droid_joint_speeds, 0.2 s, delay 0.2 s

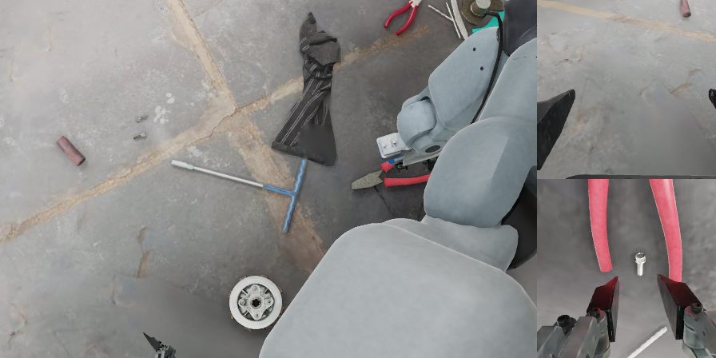R joints -29 15 -82 98 51 -38 7, 54 -478 55, -18 -21 -96, 77 -63 -1, 33. L joints 113 -75 -30 -122 -10 15 1, 304 211 234, 81 -12 -58, -14 -99 1, 101. Camera 109 41 1453, 14 -19 -97, -81 -59 0

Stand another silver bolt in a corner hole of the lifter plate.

[0.02, -0.01, -0.01, 0.01, -0.01, 0.00, -0.01, 0.67, 0.00, 0.00, 0.00, 0.00, 0.00, 0.00, 0.00, 0.00]
